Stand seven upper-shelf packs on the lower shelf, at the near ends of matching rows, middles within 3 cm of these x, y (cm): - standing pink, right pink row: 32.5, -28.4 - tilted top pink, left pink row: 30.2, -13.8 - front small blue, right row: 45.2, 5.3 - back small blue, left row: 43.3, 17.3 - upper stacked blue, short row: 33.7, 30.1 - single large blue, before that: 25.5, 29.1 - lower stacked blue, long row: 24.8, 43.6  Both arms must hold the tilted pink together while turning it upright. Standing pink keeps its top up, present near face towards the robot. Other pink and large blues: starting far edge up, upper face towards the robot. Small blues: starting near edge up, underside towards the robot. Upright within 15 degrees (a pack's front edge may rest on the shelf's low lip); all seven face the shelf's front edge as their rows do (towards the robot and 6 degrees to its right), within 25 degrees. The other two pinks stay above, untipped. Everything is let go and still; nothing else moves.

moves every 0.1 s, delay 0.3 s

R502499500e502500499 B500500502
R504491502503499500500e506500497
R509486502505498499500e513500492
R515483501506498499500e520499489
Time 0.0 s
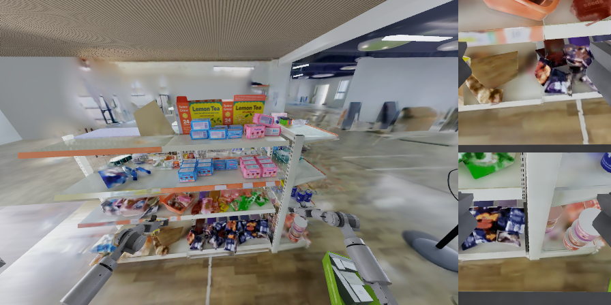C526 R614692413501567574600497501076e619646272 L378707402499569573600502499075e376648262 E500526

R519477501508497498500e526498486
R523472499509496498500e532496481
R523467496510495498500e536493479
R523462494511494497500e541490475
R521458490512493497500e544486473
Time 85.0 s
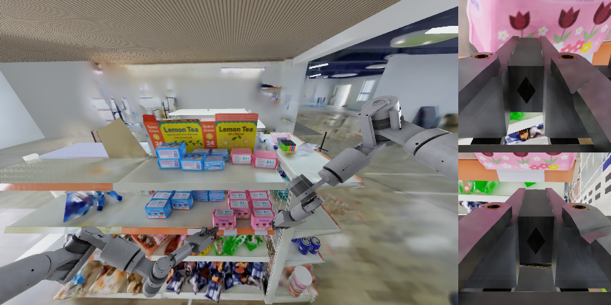C526 R554665363488592538599512503000e614530348 L474685375544552573590474464000e364617323 E500526

L491500500
L492501500
L492501500
L493500500
L494500500
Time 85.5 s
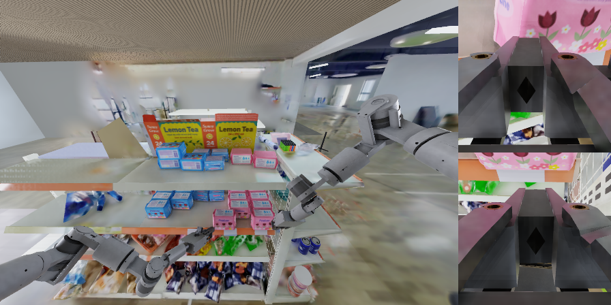C526 R554665363488592538599512503000e613529347 L469686375544552573590474464000e359616322 E500526

L494500500
L497500500
L497500500
L496500500
L496501499
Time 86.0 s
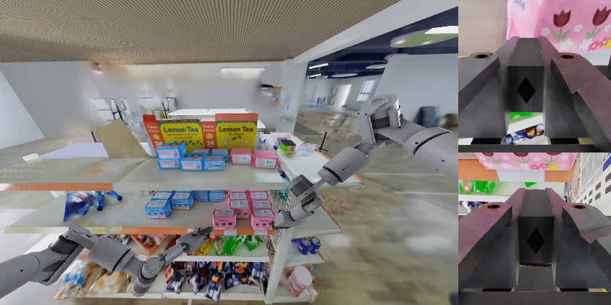C526 R554665363488592538599512503000e612529347 L466686375544552573590474464000e356615322 E500526

Re495496499 L497500499
Re494495499 L497500500
L497500500
L497500500
L497500500
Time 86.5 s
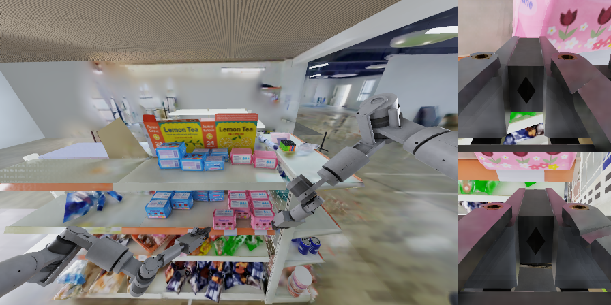C526 R554665363488592538599512503000e611528347 L464686375544552573590474464000e354615321 E500526

L496500500
L496500500
L497501500
L497500500
L497500499
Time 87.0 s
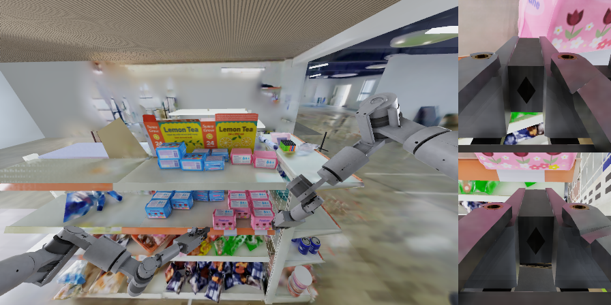C526 R554665363488592538599512503000e611528347 L462686375544552573590474464000e353614321 E500526

hold
hold
hold
hold
L500500506
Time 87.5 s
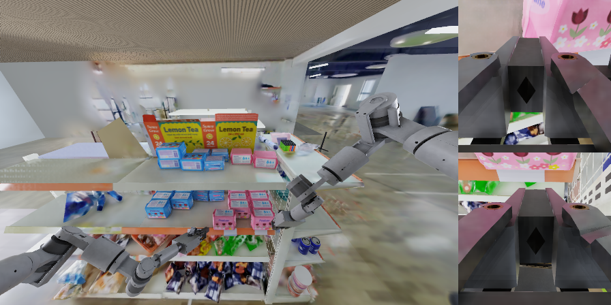C526 R554665363488592538599512503000e611528347 L461686375544552573590474464000e352613321 E500526

L500500512
L500499514
L500499514
L501499514
R500500501 L501500514
L500499515
L500499514
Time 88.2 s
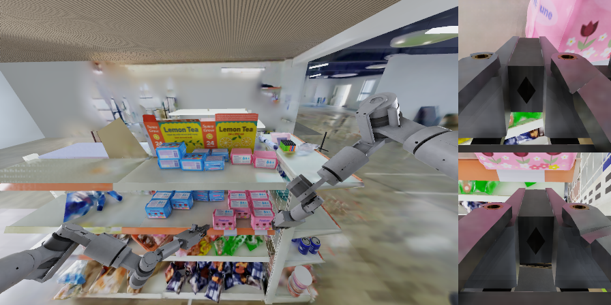C526 R554665363488592538599512503000e611528347 L462686381545553572589474464000e352612323 E500526

Re495496499 L501499513
Re495496499 L501500514
L501499514
L506499508
L512500503
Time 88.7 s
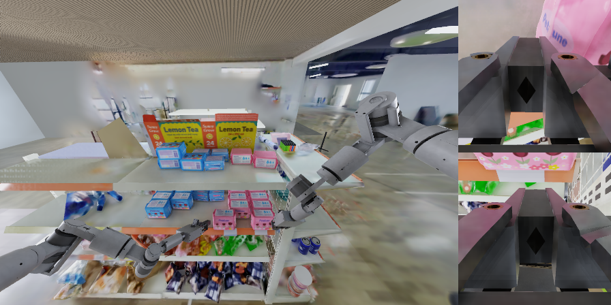C526 R554665363488592538599512503000e610527347 L462686389545553572590474464000e354610326 E500526

L514500501
L515499501
L514500501
L514500501
L514500501
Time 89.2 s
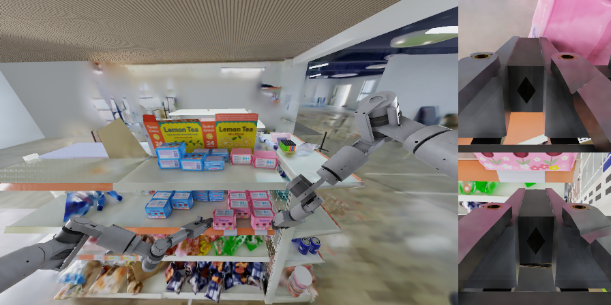C526 R554665363488592538599512503000e610527347 L467685391545553572589473464000e358610327 E500526

L514500501
Re495496499 L514500500
Re495496499 L514500500
L514500500
L515500500
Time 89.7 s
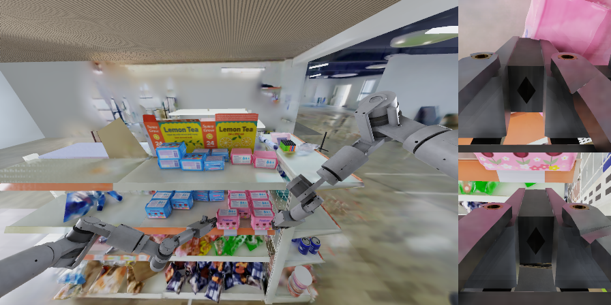C526 R554665363488592538599512503000e609526347 L475685391545553572589473464000e365612329 E500526

L514500499
L515500499
L514500500
L514500500
L514500500
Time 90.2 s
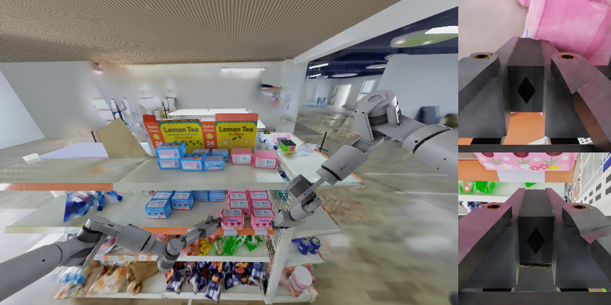C526 R554665363488592538599512503000e609526347 L482686391545553572589473464000e372613330 E500526

L514500500
L514500500
L515500500
Re495496499 L512500499
Re495496499 L500500497
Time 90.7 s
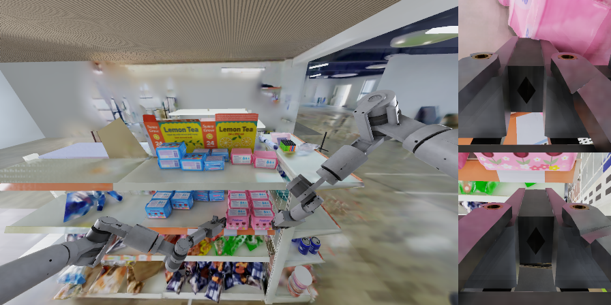C526 R554665363488592538599512503000e608525347 L490686391545553572589473464000e378614330 E500526

L490500495
L487500494
L492500492
L496501490
L497501490
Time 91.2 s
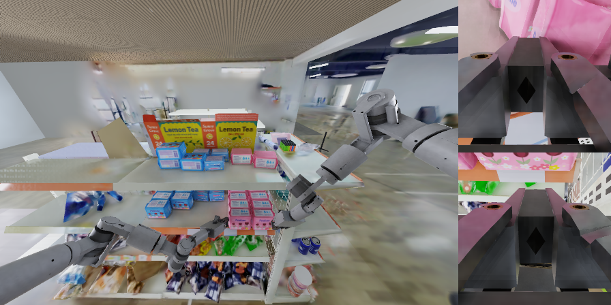C526 R554665363488592538599512503000e607525347 L490685390545552572589473464000e379614330 E500526

L497500491
L497500492
L498501492
L498501493
L498500494
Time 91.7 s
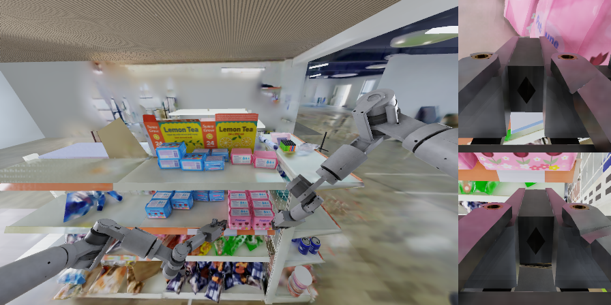C526 R554665363488592538599512503000e607525347 L488685385545552572589473464000e377615329 E500526

L498500495
Re495496499 L498500495
Re494496499 L499500495
L499500496
L499500496
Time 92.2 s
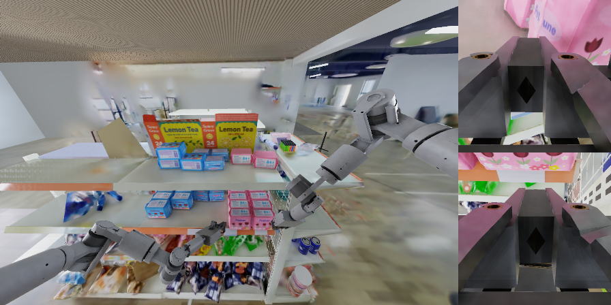C526 R554665363488592538599512503000e607524346 L487685382545552572589473464000e376616327 E500526

L499500497
L499501497
L499500497
L499500497
L499500497
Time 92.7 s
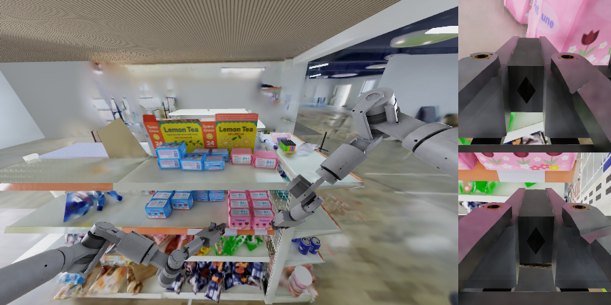C526 R554665363488592538599512503000e606524346 L486685380545552572589473464000e375617327 E500526

L499500497
L499500497
L499500497
L499500497
L499500497
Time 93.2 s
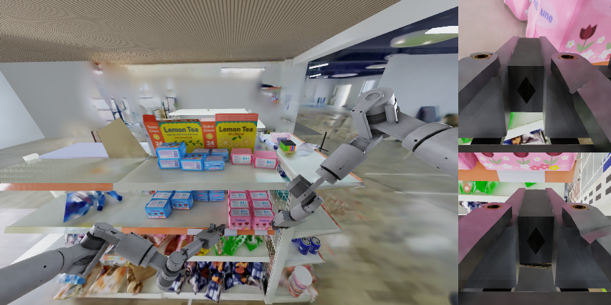C526 R554665363488592538599512503000e606524346 L486685379545552572589473464000e375617326 E500526

hold
Re496497499
Re496497499
hold
hold
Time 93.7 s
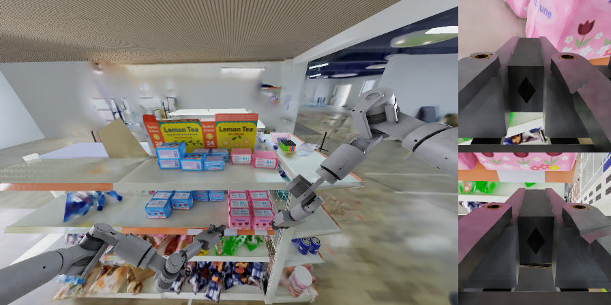C526 R554665363488592538599512503000e605523346 L486685378545552572589473464000e374618326 E500526

hold
R498497501501500499500 L501495499499500501500
R496494502503500499500 L502489499497500501500
R495493502503500500500 L502487499496499500500
R495493503503500500500 L503485500497499500500
R495494502503500500500 L503487500496500500500
R495494502503500500500 L503487500496500500500
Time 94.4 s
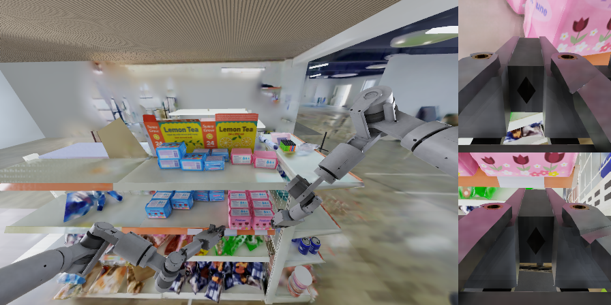C526 R553664364489591541599511503000e603522346 L486682376544556570590473465000e375616328 E500526

R495493502503500500500 L502487499496499501500
R495493503503500500500 L503486499496499501500
R495494502503500500500 L503486500497499500500
R494494502503500500500 L503486499497499500500
R494493502503499500500 L503486499496499500500
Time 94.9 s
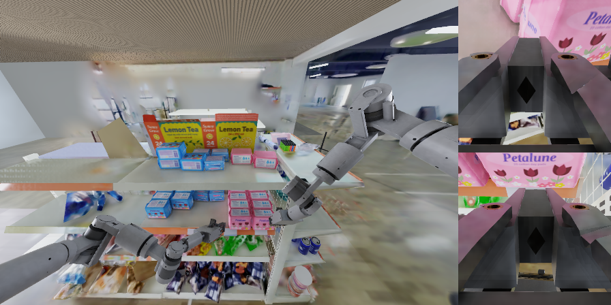C526 R551660365490588546599510503000e599521345 L487675376542561567591472468000e376611332 E500526

R495493503503499500500 L503486499496499500500
R495494503503500499500 L503486499496500501500
R495494502503500499500e486496497 L503487499496500501500
R494493502503500500500 L502487500497499500500e504496503
R495493502503500500500 L502486499497499500500e503497502
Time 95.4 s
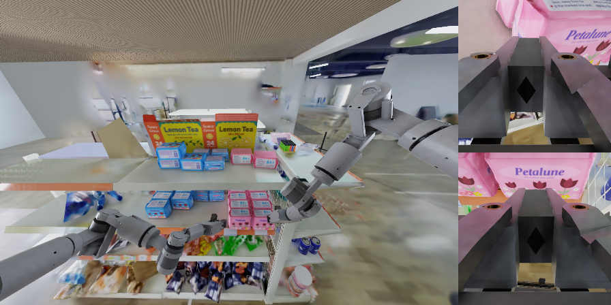C526 R548657367490586551599509504000e596520345 L488668375541566563591471471000e378607335 E500526

R495493502 L503487498496500500500
R495492502502500500500 L503486499497500500500
R496491502503500500500 L502486499497499500500
R495492502503500500500 L503486499497499501500
R495492502 L503486499497500501500
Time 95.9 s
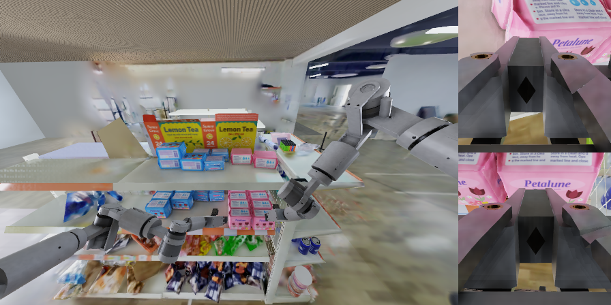C526 R546653368490583555600509504000e591518343 L489661375540570559592470474000e381603338 E500526

R495492502502500500500 L503486499497500500500e504497502
R496492502503500500500 L502486499497500500500e504498501
R496491501 L501487498
R496490501502500500500 L501487498498499500500
R495490502e493489493 L502485500498499500500
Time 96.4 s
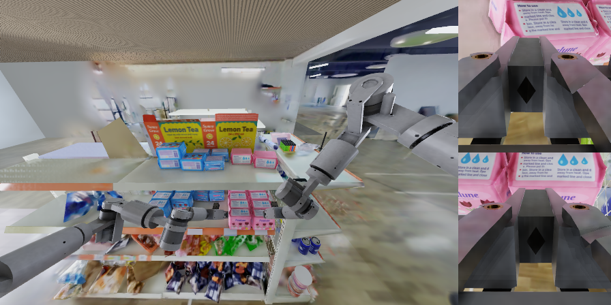C526 R543648369491581559600509504000e589516342 L491653374539574555592469476000e383599341 E500526

R496490501e494488493 L502486499498500500500
R496489501502500500500 L501486499498500500500
R496489502 L501486499498500500500
R496490502 L502486499498500500500e506499501
R497489501501500501500 L502486499e506500500
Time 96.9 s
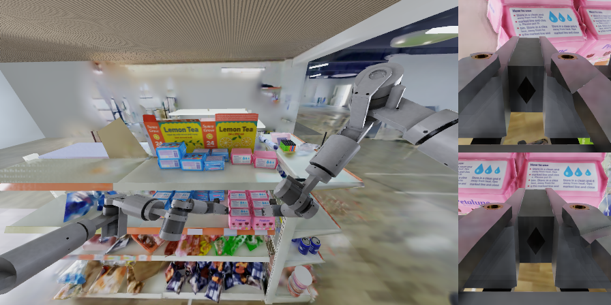C526 R541642370490579561600509504000e586511339 L491645374538576552592469478000e386595343 E500526

R497488501 L501487498
R497487501 L500487499499500500500
R497487501 L500486498
R497487501 L500486498
R496487501501499500500 L501486499499500500500
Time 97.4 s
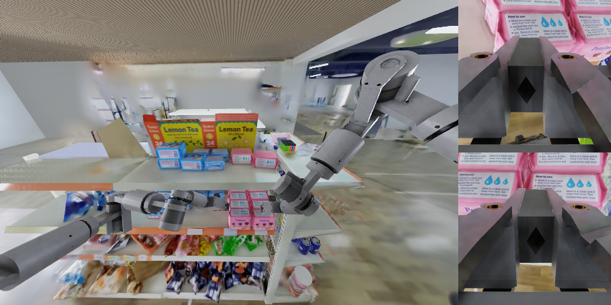C526 R539637370490578562599509505000e586507336 L492639373538577551592468479000e388593345 E500526

R497487501 L501486499e506499501
R497487502 L500486499e506501500
R497487502 L500487499
R497487502500500501500 L500487500
R497486502e505485490 L500486500
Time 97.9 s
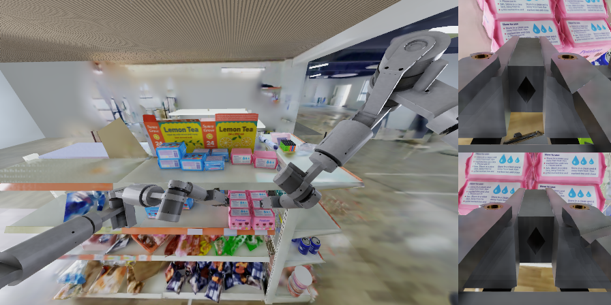C526 R538630370490578562599508506000e588502333 L492631373538578550592468479000e390589346 E500526

R497486501e504485489 L500486500
R497485502500499501500 L500486500499501499500
R497486502 L500487500e504500500
R497487502 L500487500e507501499
R497487502501500501500 L500488500
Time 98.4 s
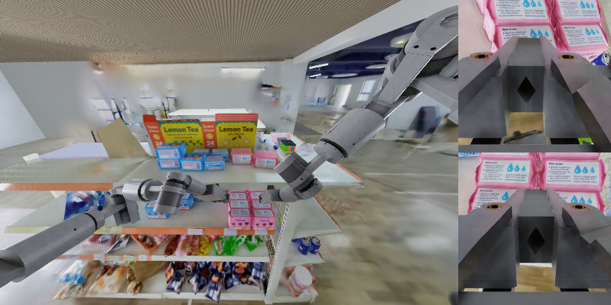C526 R536623371488578562599510507000e591496329 L492624372539578549592468479000e392587347 E500526

R497486503 L499487501
R497487503500499501500 L499486502
R497487503 L500486502
R497486503501500501500e503490491 L500487502501500500500
R497486503e503490490 L499487502e503499500
